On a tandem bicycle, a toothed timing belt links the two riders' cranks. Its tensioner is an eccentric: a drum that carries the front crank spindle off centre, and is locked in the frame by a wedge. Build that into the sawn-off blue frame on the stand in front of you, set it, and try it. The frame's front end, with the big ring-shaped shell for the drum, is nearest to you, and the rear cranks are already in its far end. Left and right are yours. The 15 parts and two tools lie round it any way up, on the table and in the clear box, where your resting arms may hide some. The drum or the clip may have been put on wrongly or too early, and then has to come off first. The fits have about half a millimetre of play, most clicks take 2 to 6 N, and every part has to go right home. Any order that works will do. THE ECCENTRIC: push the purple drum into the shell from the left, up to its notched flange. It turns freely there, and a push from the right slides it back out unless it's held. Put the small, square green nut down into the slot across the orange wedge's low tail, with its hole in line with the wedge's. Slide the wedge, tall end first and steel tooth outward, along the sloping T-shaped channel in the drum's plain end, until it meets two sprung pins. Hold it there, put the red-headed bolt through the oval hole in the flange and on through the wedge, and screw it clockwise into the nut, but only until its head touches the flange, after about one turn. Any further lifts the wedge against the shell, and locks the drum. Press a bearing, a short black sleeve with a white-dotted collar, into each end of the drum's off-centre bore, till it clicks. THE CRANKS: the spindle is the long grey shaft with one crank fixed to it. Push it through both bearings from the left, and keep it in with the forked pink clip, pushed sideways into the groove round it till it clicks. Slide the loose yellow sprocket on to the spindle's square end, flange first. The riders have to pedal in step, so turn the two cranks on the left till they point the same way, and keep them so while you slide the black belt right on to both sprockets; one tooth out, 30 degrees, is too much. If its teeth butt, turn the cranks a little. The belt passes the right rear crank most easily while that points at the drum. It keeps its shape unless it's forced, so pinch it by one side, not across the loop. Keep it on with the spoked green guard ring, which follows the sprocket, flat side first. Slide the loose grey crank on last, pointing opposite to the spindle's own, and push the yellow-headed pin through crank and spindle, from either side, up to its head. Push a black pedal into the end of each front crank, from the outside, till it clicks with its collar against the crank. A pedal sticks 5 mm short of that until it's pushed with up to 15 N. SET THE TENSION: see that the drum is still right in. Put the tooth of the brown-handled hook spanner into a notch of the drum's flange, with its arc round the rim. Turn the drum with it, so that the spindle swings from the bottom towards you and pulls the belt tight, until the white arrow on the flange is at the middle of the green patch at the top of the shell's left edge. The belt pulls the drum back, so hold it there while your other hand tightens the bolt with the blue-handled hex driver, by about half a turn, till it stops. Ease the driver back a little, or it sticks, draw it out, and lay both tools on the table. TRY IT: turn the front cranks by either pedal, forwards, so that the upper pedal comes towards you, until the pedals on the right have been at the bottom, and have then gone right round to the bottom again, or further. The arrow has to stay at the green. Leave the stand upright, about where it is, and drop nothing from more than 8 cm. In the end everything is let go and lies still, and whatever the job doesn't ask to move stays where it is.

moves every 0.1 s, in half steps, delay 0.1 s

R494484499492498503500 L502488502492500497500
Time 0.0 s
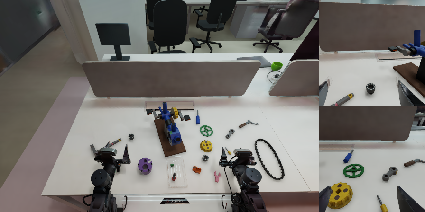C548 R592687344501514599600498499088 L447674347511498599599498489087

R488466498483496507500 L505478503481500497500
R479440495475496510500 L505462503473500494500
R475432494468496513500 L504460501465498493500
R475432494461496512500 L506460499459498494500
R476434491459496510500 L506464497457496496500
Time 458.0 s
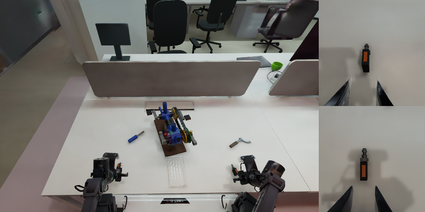C548 R604708318494587548599499513028 L441708323503585553600500495032

R496512515
R496512515
R496506513505498503500
R496502511505498503500
R495500507505498503500
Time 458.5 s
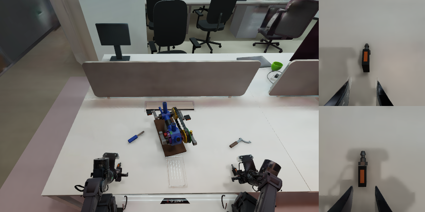C548 R604711320495587549599499513028 L441708323502585553600500495032

R493498507503498504500
R493498507503498504500
R495498507503498504500
R497498507
R495498505
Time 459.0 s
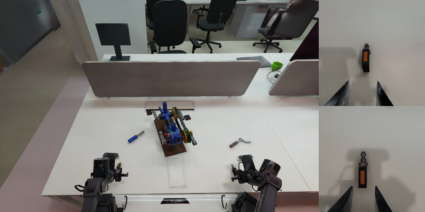C548 R603711320494587549599499513028 L441708323502585553600500495032

R496498503
hold
hold
hold
hold
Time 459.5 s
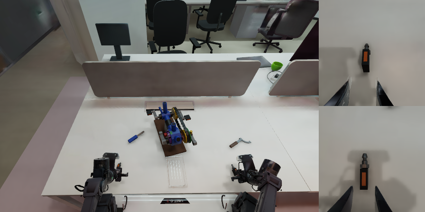C548 R603711321493587550599500514028 L441708323502585553600500495032

R499514508 L499516508
R496528517 L500528516
R499532518502500500500 L501532520
R504522514 L500520516
R506516511 L500516514
R503516510 L500514512
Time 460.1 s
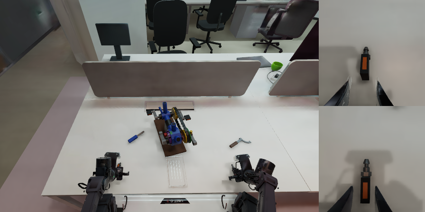C548 R602716324491586551599501515028 L441713326502585553600500495032

R505516509 L499516510
R505516507 L499514510
R505516507 L501514508
R503516508 L501514508
R505510505 L501510506
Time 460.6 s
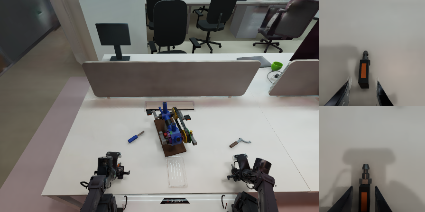C548 R601720326491586550599502515028 L441716328502585553600500495032

R507506503 L501506504
R506504501
R504502499498502498472 L500502498500500500467
R504502497498502498472 L498502498500500500468
R504502497497502496484 L500504498498500500480
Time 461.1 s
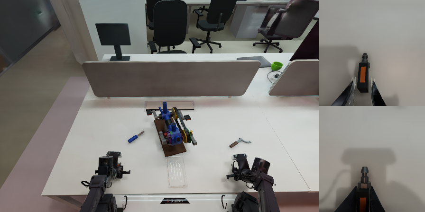C548 R602720327491586550599501515014 L441717329502584554600500495015

R504502497498502498489 L500502498498500500489
R502502498498500498490 L500502498498500500490
R502502498500500500490 L499502496498500500490
hold
hold
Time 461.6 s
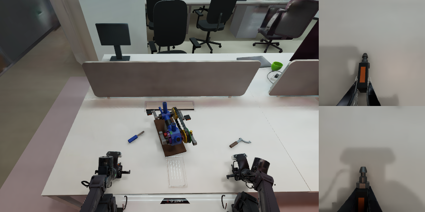C548 R602720326492586550599501514012 L441717329502584554600500495011

hold
hold
hold
hold
hold
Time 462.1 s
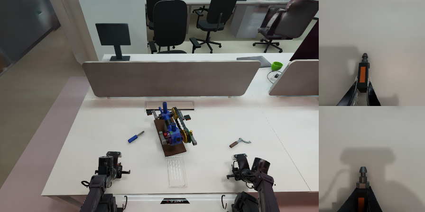C548 R602720326492586550599500514012 L441717329502584554600500495011

hold
R498474500 L500474498
R500448500 L500448498
R498420502498496498490 L505418505502506500490
R496410503498492498490 L511404508502512498490
R490410503493480497490 L524420509497526496490
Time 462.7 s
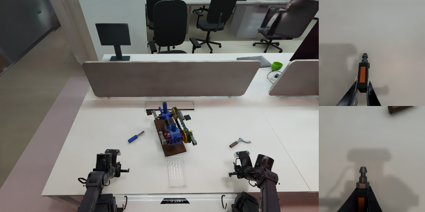C548 R602711327492587549599500515012 L442707328503586551600500494011

R484414504491468495490 L536438509495538493490
R483428511491460495490 L541456514497544490490
R484440513492456497490 L542460522500546488490
R482452517494456499490 L543468528504546485490
R481454519496456499490 L543468530506546485490
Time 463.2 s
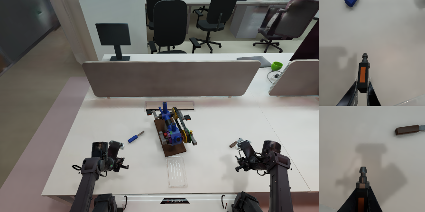C548 R600694329484590540592499540012 L449696329521589541594493467011

R481460523496456499490 L541470534510546482490
R481462525498454500490 L542472538513546482490
R482468527498454500490 L541474543517544479490
R480472529498456502490 L539474547519542477490
R480476531498456502490 L538474553523540476490
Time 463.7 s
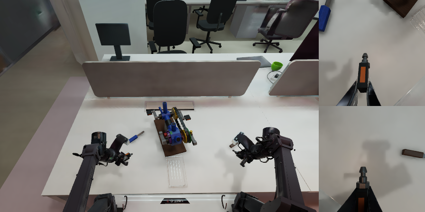C548 R597687335473592528573500568012 L457693335544584532577483439011

R478478531499456504490 L538474555527540476490
R476482532501456504490 L537476557530538473490
R474486532501456506490 L537476559532536473490
R472488532501456506490 L537480561534534473490
R473492534501456506490 L537480561534532473490
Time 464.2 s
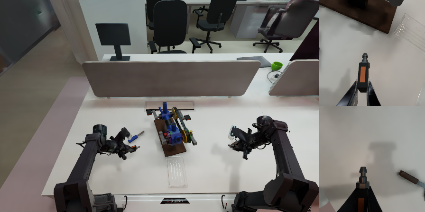C548 R594684343465592515546503589012 L464691345566571527554481418011

R468494533501456508490 L546486564536532472490
R466498533501456508490 L552488567538532472490
R464500530501460510490 L563488559533526477490
R464502528501462510490 L572488552526518482490
R469500521501472508490 L562484539520512485490
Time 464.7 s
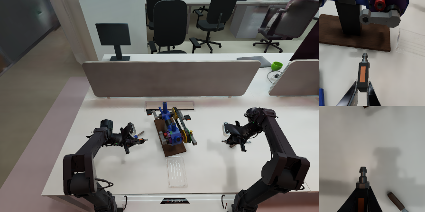C548 R588685351458591502515504599012 L474693357581555523533490406011

R461504522501470508490 L560484534512506488490
R453506525501464510490 L563484527507502491490
R437514527500458512490 L545486518505502493490
R429516525500458512490 L516488514505500495490
R427512513500468512490 L501490510
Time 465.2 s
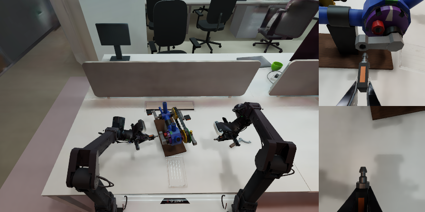C548 R578690357455589490487505599012 L487692362584550521528493404011

R434504502501478510490 L501490508506500497490
R445498500501486508490 L501490508506500497490
R454498501501490506490 L503490508506500497490
R472498500501496504490 L503490506
R475494498 L502492502
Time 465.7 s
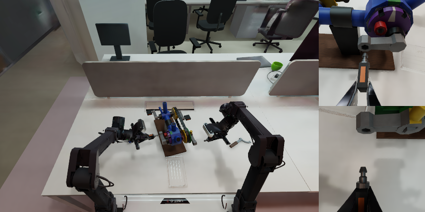C548 R566693358454587482470504595012 L487692363584549522529494404011

R475492496 L502494500
R473490494 L502494500
R475488494 L502494500
R477488493 L502496500
R477488493
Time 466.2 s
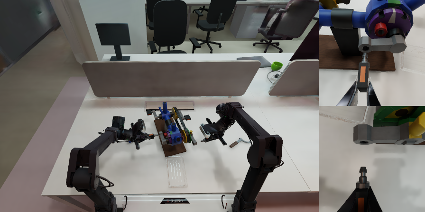C548 R562693357455587482470504595012 L487691363584549523529495404011

R477488493
R483490494
R487490496
R492488497
R492488499
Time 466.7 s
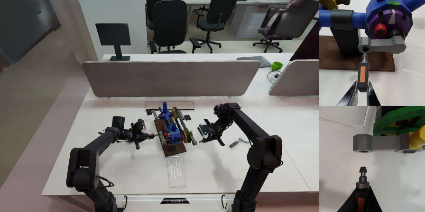C548 R560693356455587482470504595012 L487691363585548523529495404011

R492488499
R492488499
R494490499
R498494498
R500496498
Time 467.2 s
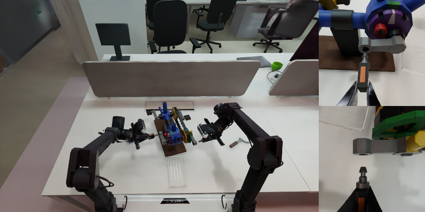C548 R559692356453587483470503595012 L487691363585548523529495404011

hold
hold
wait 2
L506498501504500501490
L510494503507500505490
L507498503505498505490
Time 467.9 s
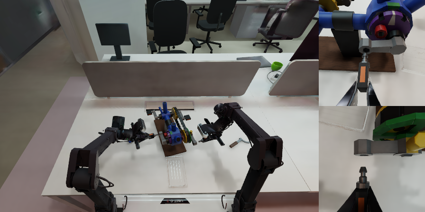C548 R559692356453587482470503595012 L488690363585548523528496404011

L501506504
L501508504
L503508504
L503508504
L509508505
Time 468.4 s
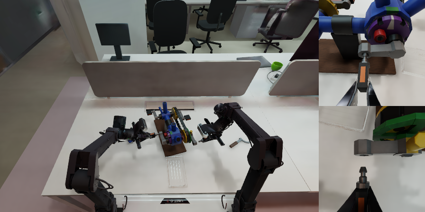C548 R559692356453587482470503595012 L489689363584548524529497404011

L513506506
L509504507
L505504505
L503502504
hold
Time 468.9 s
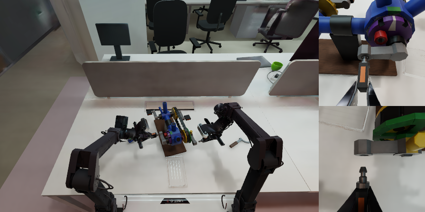C548 R559692356453587482471503596012 L490690364583549524529498404011

hold
hold
hold
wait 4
L506498501502502498490
L512494502504504497490
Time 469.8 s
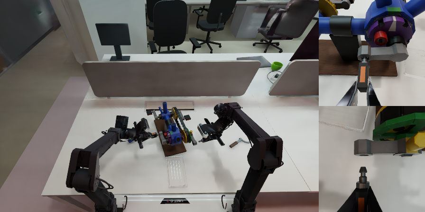C548 R559692356453587482471503596012 L491690364584549524529498404011

L515490504505504495490
L512490502504504497490
L517488504505504495490
L519486503505506495490
L523482503507506493490
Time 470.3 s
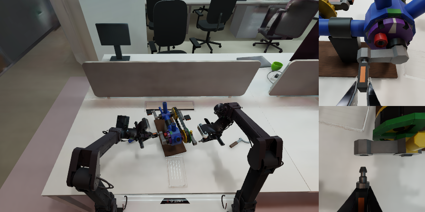C548 R559692356453587482471503596012 L492690364584549524528498404011

L520482501507506493490
L516484500507506493490
L516484500507506495490
L514484498507506495490
L514484498507506495490
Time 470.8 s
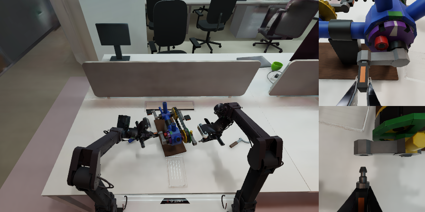C548 R559692356453587482471503596012 L493690365584548524529498404011

L514484498507506495490
L514484498507506495490
L514484498507506493490
L514484498507506493490
L514482498505506493490
L514482498505506493490
L514484496505506495490
L514482496505506495490
L514484496505506493490
L510488499503504495490
L506492499502502498490
L502496500502502500490
L500500500500500500490
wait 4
R494502499502500502490
R489504496505500503490
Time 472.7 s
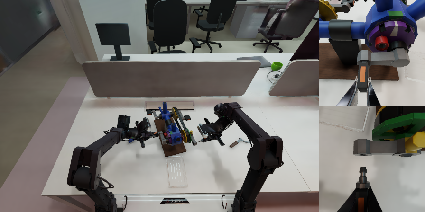C548 R559692356453587483471503596012 L493690365584548525529499404011

R483506494507500505490
R483506496507502505490
R488504500
R494502501
R496502501
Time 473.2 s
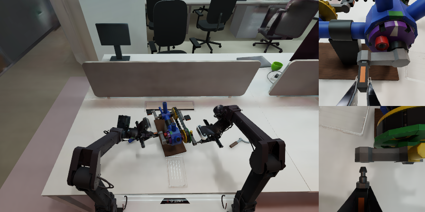C548 R557692355451586486471499596012 L493690365584548525529499404011

hold
hold
hold
hold
hold
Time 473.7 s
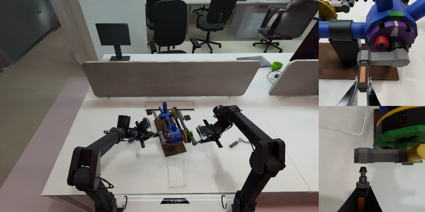C548 R556692355451586486471499596012 L493690365584548525529499404011

R498500500
R496500501502498500490
R494500501
R494500499
R496502499
R496502499
R492500497
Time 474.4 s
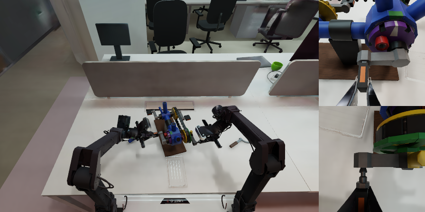C548 R555693355451586486470498596012 L493690365584548525529499404011

R488500498
R492500497
hold
hold
hold
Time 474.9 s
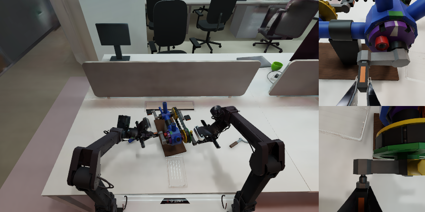C548 R553693354451586487470498596012 L493690365584548525529499404011

hold
R492498497498500502490
R485496494499498504490
R481494493497498507490
R483494492497498507490
R478494491497498508490
R474492490497498510490
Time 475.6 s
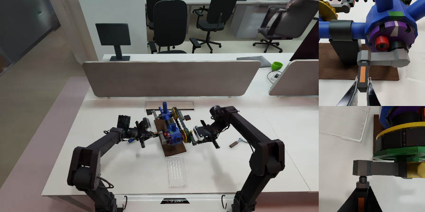C548 R552692354450586487471498596012 L493690365584548525529499404011

R470492488496498511490
R468490487494496513490
R470490486496496513490
R470490488496496513490
R470490488496496513490
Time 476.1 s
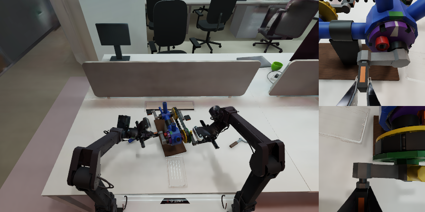C548 R551692354451586487471498596012 L493690365584548525529499404011

R470490488496496513490
R470490488496496513490
R470490488496496515490
R470490488496494515490
R470490488496494515490
R472490490496496515490
R472490490496496515490
R472490490496496515490
R472490490496496515490
R472490490496496515490
R472490490496496515490
R468488489494496517490 L504496499502502498490
R464486487492496517490 L508492499504504497490
R461486485493494519490 L512490498503506495490
R457484484493494521490 L514486498505506493490
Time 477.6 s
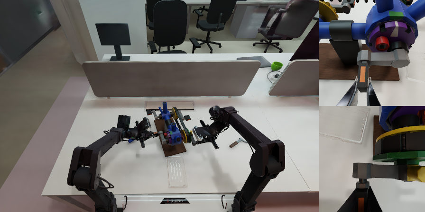C548 R551692354451586487471498596012 L493690365584548525529499404011

R455482482493494523490 L514486498505506493490
R451480481492494525490 L514486498505506493490
R453480483492494525490 L514486496505506493490
R453480483492494525490 L514488496505506495490
R457482484493494523490 L512488496505506495490
R464484487495496519490 L512490496503506495490
R464486489495496519490 L512490496503506495490
R470488490496496517490 L510492497503504495490
R475490492496496513490 L508492497
R475490492496496513490 L508492497504504497490
R475490492496496513490 L508492497504504497490
R475490492496496515490 L508492497504504497490
R475490492496496515490 L508492499504504497490
R475490492496496513490 L508494497503504495490
R475490492496496513490 L508492497
R475490492496496513490 L508492499
R475490492496496513490 L508492497
R475490492496496513490 L508492497
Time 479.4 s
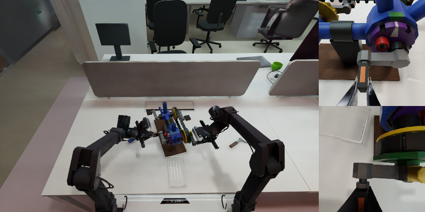C548 R551692354451586486471499596012 L493690366584548525529499404011

R475490492496496515490 L508492499
R475490492496496515490 L508492497
R475490492496496515490 L508492497
R475490492496496513490 L508492497
R468488489494496517490 L513490492501506494490
R461484485493496521490 L518488487499510492490
R455482484493494523490 L522486485501512490490
R449478481492494527490 L525482480500514488490
R444476480490494530490 L529480478500516488490
R440474477491492532490 L533478477502518486490
R436472475489492534490 L535476475502518484490
R434472475489492536490 L538474472502520484490
R438472477491494534490 L536474472502520484490
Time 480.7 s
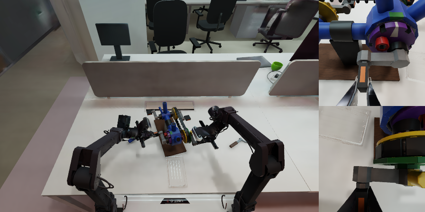C548 R550692353450586486471499596012 L494690366584548525529499404011

R440472477491492534490 L536474472502520484490
R440470477491492534490 L536474472502518484490
R440470477491492534490 L536474472502518484490
R451474481492492529490 L529480478500516486490
R457478484494494525490 L524484482500514488490
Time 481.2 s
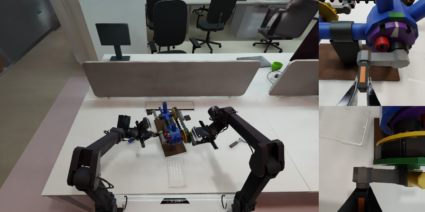C548 R550693353450585486472499596011 L494690366584548525529499404011

R459478486494494525490 L523484480500514488490
R464482489495494521490 L520486485501512490490
R470484490497494519490 L516488486499510492490
R475486494498496516490 L512490488499508494490
R475486494498496514490 L513492490499506494490
R481488493498496512490 L509496493499504496490
R485492496497496510490 L505498495
R487492496499496508490 L503498495500502498490
R488492498499498508490 L503498495
R488492498499498508490 L503498495
R487492496497498508490 L503498495
R487492496497498508490 L503498495
R487492496497498508490 L503498495
R488492498499498508490 L504498497
R487492496499498508490 L504498497
R488492498499498508490 L503498495
R488492498499498508490 L503498495
R488494498499498508490 L504498497
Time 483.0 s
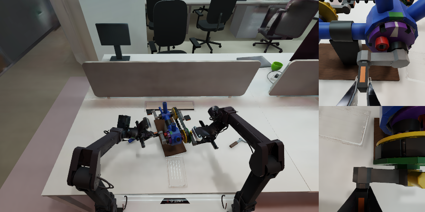C548 R550692353450585486471499596011 L494690365584548525529499404011

R487494496499498508490 L504498497
R487494496499498508490 L504498497
R489494496497498508490 L504498497
R493496497499500504490 L502498498
R500498500500500500490 L500500500500500500490
R500498500502500500514
